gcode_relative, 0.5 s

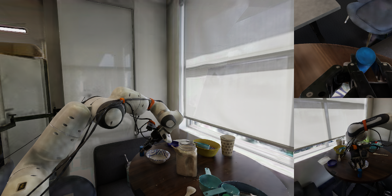R 527 265 40, -60 38 -71, 54 84 0, 29. Camera 154 -572 460, 44 89 -8, 90 -44 -1

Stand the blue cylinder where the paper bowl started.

G91 G1 X0.0 Y-0.1 Z0.0 A-0.1 B-0.1 C0.0 S5.2
